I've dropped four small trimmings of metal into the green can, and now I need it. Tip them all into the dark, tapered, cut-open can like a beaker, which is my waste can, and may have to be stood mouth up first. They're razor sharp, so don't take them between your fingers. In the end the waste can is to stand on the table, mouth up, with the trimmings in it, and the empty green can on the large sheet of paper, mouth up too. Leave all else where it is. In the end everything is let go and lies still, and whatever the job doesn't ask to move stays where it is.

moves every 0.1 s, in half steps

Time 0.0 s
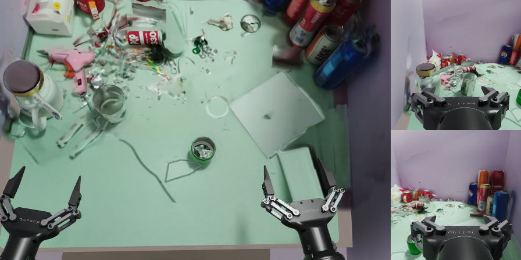C573 R556664287488524596599501512102e576644124 L446669285517528594598498483102e413640124

R492510498500496500500 L494498500
R486522499500490500500 L488496501
R474546498500482500500 L478494499
R466560496500478498500 L472492500
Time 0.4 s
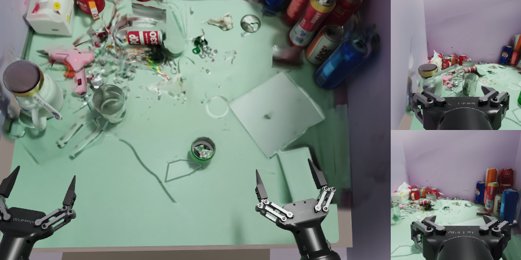C573 R551670286479523595598501521102e579644126 L444668285517528594598498483102e412639124

R474550498498482498500e537498518 L476494501e474488502
R470548500500482500495e537500524 L476494501e474488502
R460552500502476500495 L472492500
R466556498498480498500 L474492500
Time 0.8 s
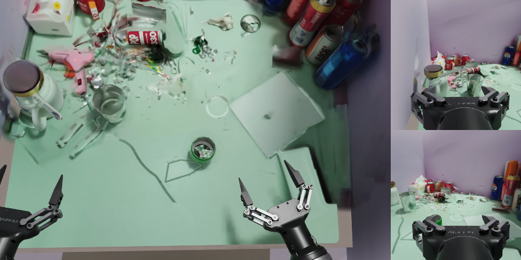C573 R544679286467523591594501534099e585644129 L439667285517528594598498483102e408638124

R466550502498480498493 L482494499
R452548505500476500493 L488496501
R460544506500480500495 L490496501
R466538506500484500495 L494498500
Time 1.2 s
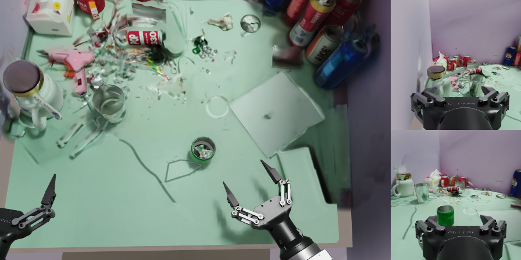C573 R535689286452523585587501549091e589647137 L436666285517528594598498483102e407637123

R470532506502486498500
R476528505500488498500
R480522503500490500500
R484514503500494500500
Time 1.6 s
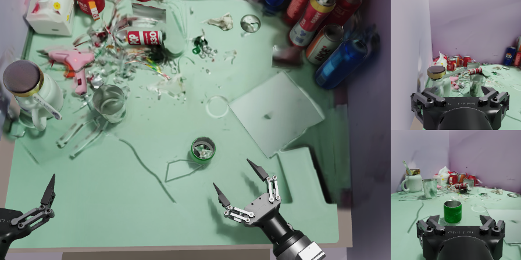C573 R530694286446523581583501556088e590649142 L436665285517528594598498483102e407637123

R486512503500494500500
R486510503
R490510505500496500500
R488510503500494500500
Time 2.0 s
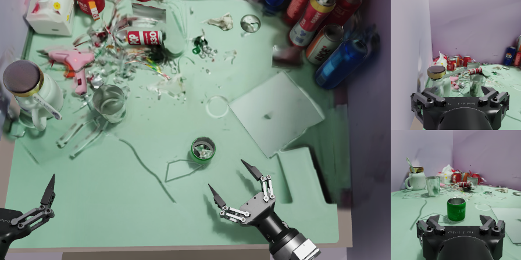C573 R528697286443523579581501558088e590650144 L436665285517528594598498483102e407637123

R488508505502494500500
R492506502
R498504502
hold
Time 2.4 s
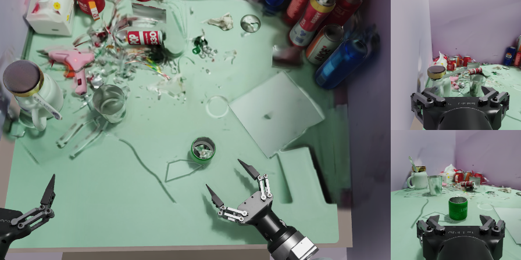C573 R527698287442523578580500560088e590651146 L436665285517528594598498483102e407637123

hold
R498498502
R498498502
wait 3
R485506517
R470514534
R479510525
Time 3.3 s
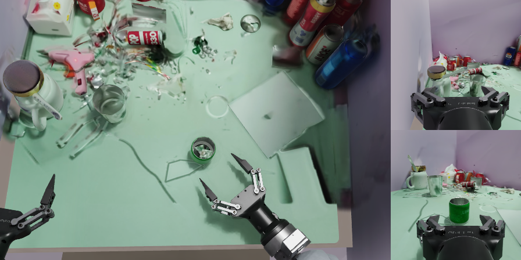C573 R523699290441523578580500560088e588653149 L436665285517528594598498483102e407637123

R485510523
R484514527
R480510527500498500500
R485510523
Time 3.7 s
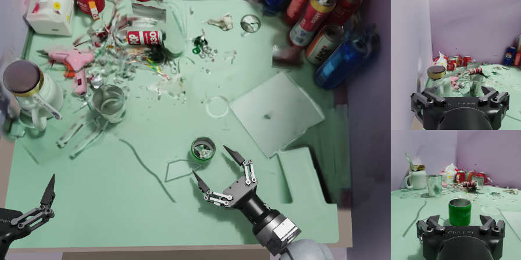C573 R519701295441522577579500561088e585656154 L436665285517528594598498483102e407637123

R491508515
R491506511
R493506510
R493504512
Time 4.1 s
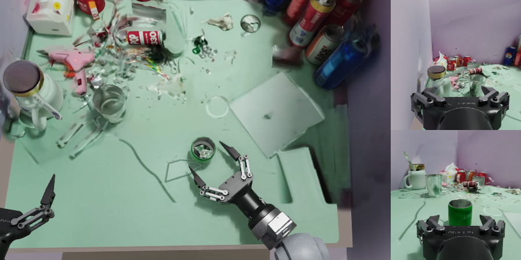C573 R517702298440523577579500561088e584657157 L436665285517528594598498483102e407637123

R493504512
R493504512
R495504510
R498504506498502498460
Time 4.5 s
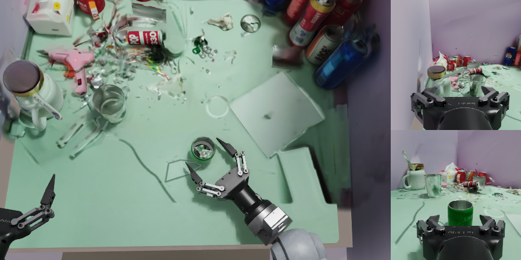C573 R516702300440522577579500561088e583658158 L436665285517528594598498483102e407637123

R502504502498502498460
R500498500500500500465
R500500500500500500484
R500500500500500500489
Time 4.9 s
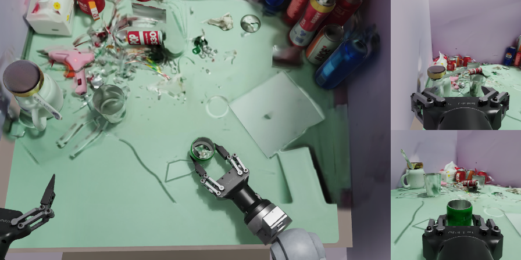C573 R516703300441524577579500561054e583658159 L436665285517528594598498483102e407637123

R500500500500500500489
R500500500500500500489
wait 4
R500488500
R500478502
R497458510503502490490
R493448516507504482490
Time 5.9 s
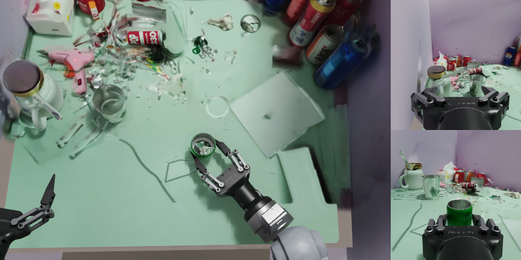C573 R516698302443526578580495560054e583658159 L436665285517528594598498483102e407637123

R479438523510502473490
R476442531510502467490
R466438542514504467490
R461446546514504467490
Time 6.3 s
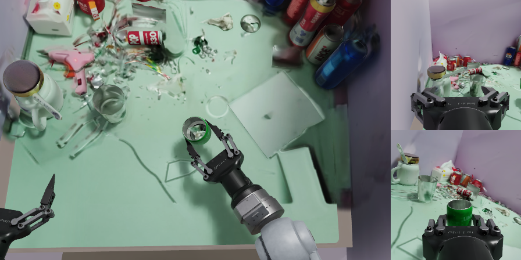C573 R511688309453533582577471556054e583659165 L436665285517528594598498483102e407637123

R447464545510502473490
R443476549511502477490
R452490537507502482490
R454494537505502482490
